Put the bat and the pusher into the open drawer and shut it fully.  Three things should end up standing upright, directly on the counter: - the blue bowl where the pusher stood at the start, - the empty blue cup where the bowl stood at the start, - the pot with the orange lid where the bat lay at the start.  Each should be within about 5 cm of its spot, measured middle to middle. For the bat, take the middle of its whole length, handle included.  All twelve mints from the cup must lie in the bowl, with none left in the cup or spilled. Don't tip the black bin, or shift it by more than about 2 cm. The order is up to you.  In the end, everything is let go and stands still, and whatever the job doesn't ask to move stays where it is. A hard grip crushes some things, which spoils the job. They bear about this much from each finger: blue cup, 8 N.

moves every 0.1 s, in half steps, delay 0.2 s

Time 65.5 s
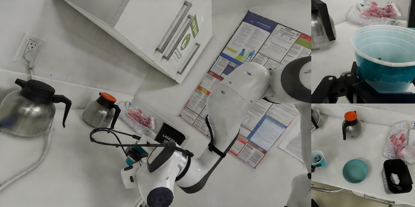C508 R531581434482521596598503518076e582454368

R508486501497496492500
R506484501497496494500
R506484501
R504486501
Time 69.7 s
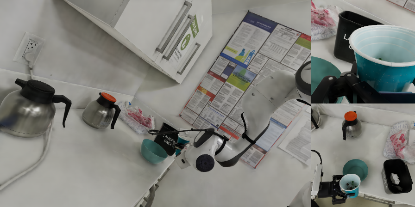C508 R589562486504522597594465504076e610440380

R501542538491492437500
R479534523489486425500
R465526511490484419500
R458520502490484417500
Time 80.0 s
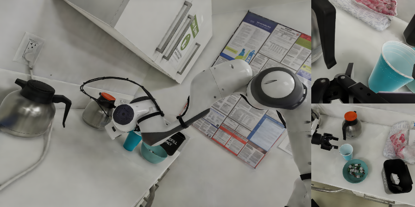C508 R508574468509543590594467506088e580463378

R488462488465400469472
R475470492470396474482
R461476498476396485492
R446480506477396495500
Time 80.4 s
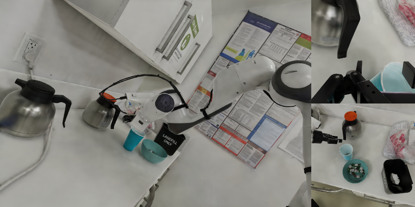C508 R505566469477561576572459555060e595451383

R431480514476422514500
R441494514478452517500
R430496516470470533500
R432498508468496541500
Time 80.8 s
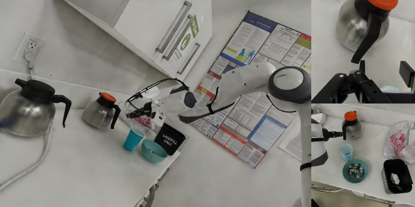C508 R499560472447567552539464585056e602453394

R437492509465516550500
R455494509468526545500
R464498503473528538500
R475504494480522527500
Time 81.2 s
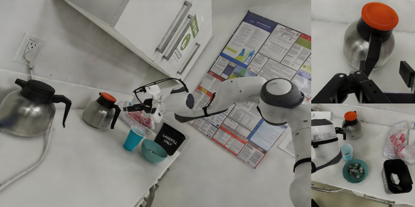C508 R490556476433559545546485588056e612462408

R482508484484516518500
R489514479487508510500
R496516474490502503500
R501516476494498501500
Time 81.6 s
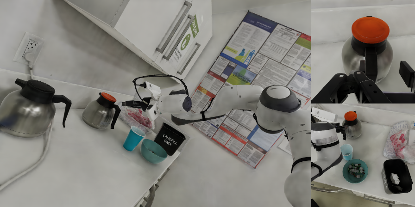C508 R487554478431554549556498583056e616467414

R503516475
R503516477
R503516479
R502512486
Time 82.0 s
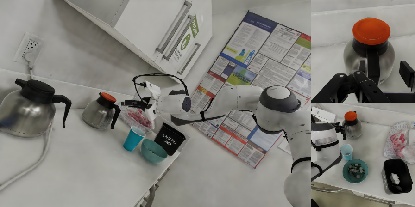C508 R486555478431554548557499582056e617467414

R501506490
R501500496
hold
hold
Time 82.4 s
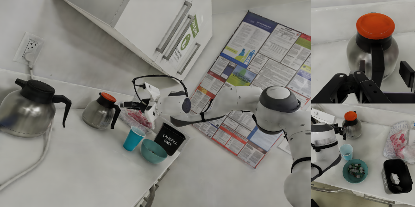C508 R487557475431555547556500583056e617467414

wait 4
R492504503
R487510508
R467528521
R447546536
R428560547
R418568548
R421562544
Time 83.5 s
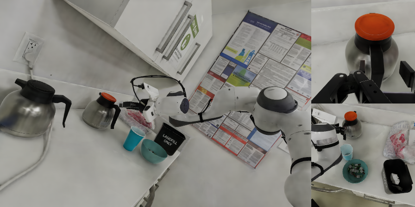C508 R485559478431554548557500582056e614470415

R429554541
R444540534
R458528528
R469518521
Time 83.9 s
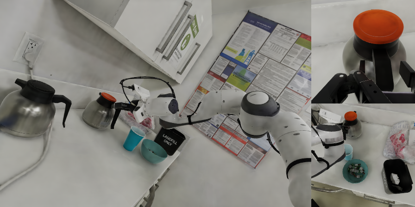C508 R475567483431555548557501582056e605481416

R478510513
R483506509
R485506506
R486506504
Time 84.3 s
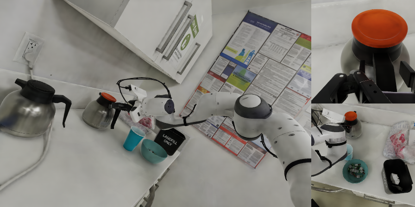C508 R473569485431554547557501582056e603485416

R486508504
R488508504502496498460
R490508503502498498460
R494504503500500500460
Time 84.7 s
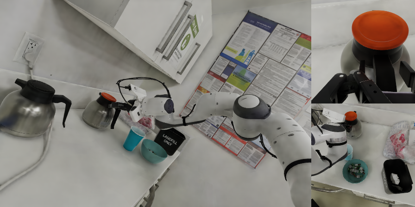C508 R472569485431555547556501583055e602486416

R498500502500500500460
R502498502500500500469
R504498501500500500474
R504498501500500500474
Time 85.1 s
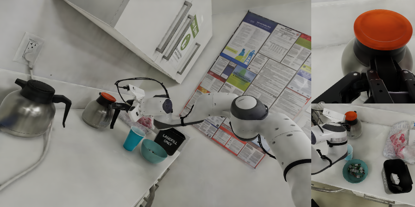C508 R471570485430555546556500583027e600488416

R504498501500500500474
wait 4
R504490499
R504480497
R505464495
R505448491
R505444491
R506444489
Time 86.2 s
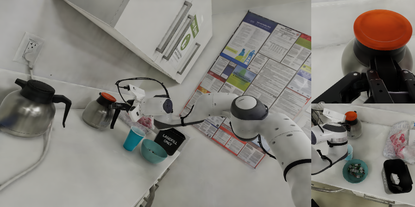C508 R471569486430555546555501583027e600487416

R504452487
R498452488
R497452490
R495454493
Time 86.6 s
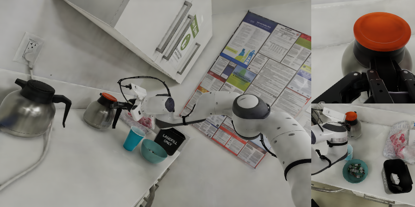C508 R473568485430556545555501583027e601485416

R495454495
R495454495
R495456497
R495466497
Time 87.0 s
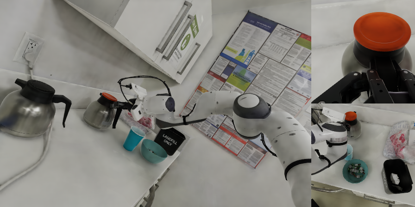C508 R472567485430556545555502583027e601484415

R498480498
hold
R502508502
R503512504
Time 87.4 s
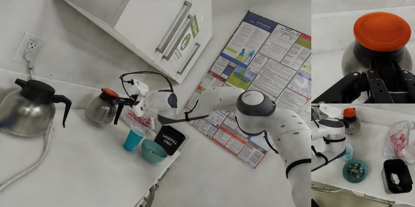C508 R472561484430555546555500584027e601480414

R501508506
R497504507
R495500507
R495500505
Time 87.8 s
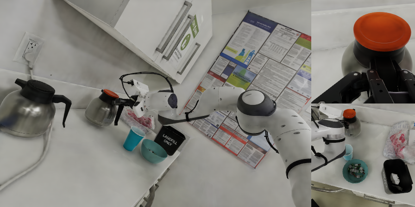C508 R473562484431555546555500584027e601480414

R494500503
R494500503
R494500501
R498500488500504502490
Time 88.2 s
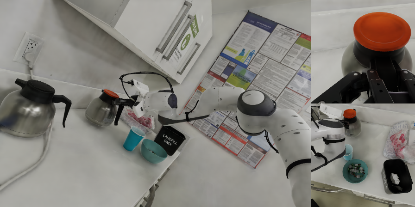C508 R473562484431555547556500583027e601480414

R501500478500506502490
R512502442500514500490
R527502409500518500490
R543498381500524498490
R557492362501524496490
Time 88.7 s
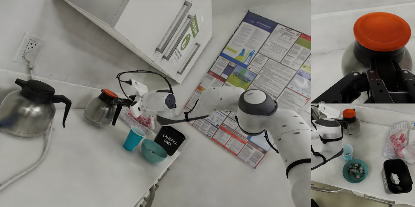C508 R471563481432554550560501580027e602478413

R568486357503524495490
R576482358505526495490
R581482363507526493490
R582484367507526493490
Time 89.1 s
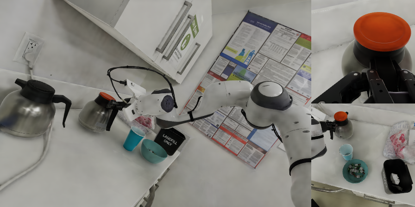C508 R473564460439555557571504571027e603467407

R580482369507526495490
R578480371507526495490
R579480373509526495490
R577478376509526495490
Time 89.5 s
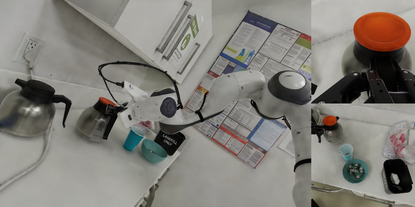C508 R478565443447556563578504562027e602457398

R576478380510528497490
R574478384512530496490
R568480399512532496490
R564484412512532496490
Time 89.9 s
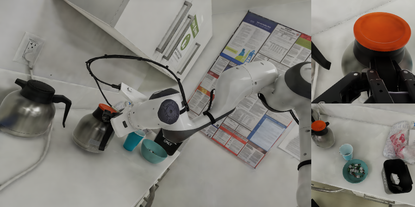C508 R485566422457558569586504551027e600450389

R552498442512524496490
R545510465512518496490
R537514493510510497490
R531518508509506495490
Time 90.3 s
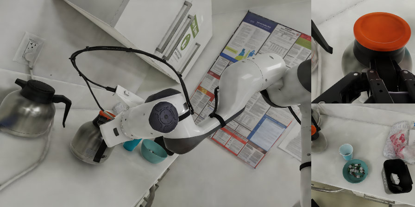C508 R490566406467557575593503538027e596448381

R526514514507504495490
R524514515507502495490
R522512513505502495490
R522512511505500493490
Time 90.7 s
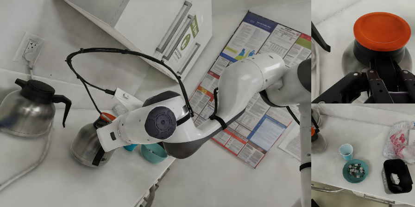C508 R491567405470556577594503535027e595449380

R522512511505500493490
R522512509505500493490
R520512509505500493490
R517510504503498495490
R512508500
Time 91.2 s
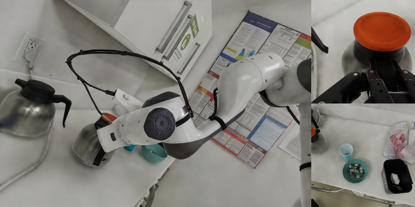C508 R492568406470555578594503534027e594449380

R508506499
R506504499
R504504501
hold
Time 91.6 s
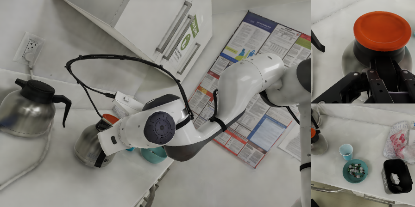C508 R494569406471554579594501534027e594449380

hold
hold
R502502502500500498530
R502502502500500498530
R502502500500500498529
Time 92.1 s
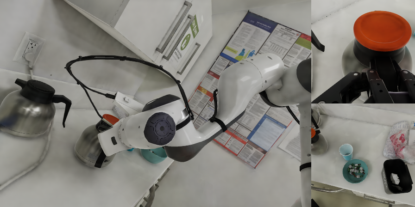C508 R494569406471554579594501534027e594449380

R499500496500500500520
R497498492498500500511
R497498492
R497498492
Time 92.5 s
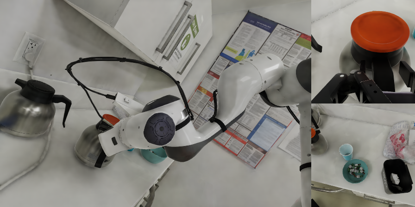C508 R495569407472554579594500534056e594449380

R497498492
R497500492
R497500494
hold
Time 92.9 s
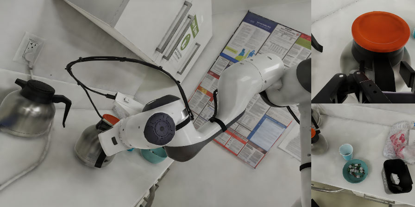C508 R494569407471554579594500534057e594449380

hold
hold
R503494492
R504486485
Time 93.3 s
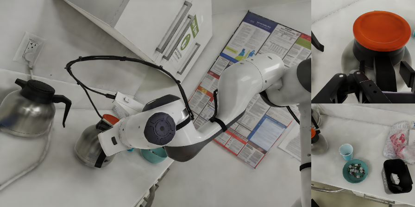C508 R494569406471554579594500534057e594449380

R513466464
R521448447
R531424433
R536406428
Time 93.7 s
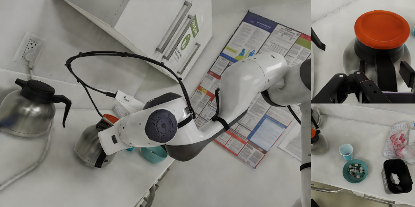C508 R494567403472556578594501533057e595447378

R534396443506498499500
R533394461506498499500
R526406484
R522418501
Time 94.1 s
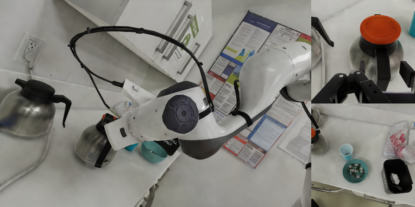C508 R497555392472556578594501534057e601440369

R518442512
R514462514
R514482514
R512494510
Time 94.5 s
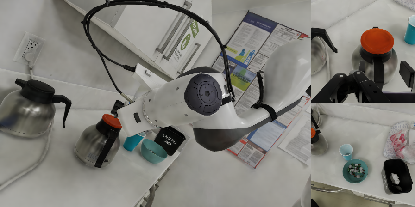C508 R498543389471555578594501534057e609434360

R510500511
R507502509
R507502509
R507502507
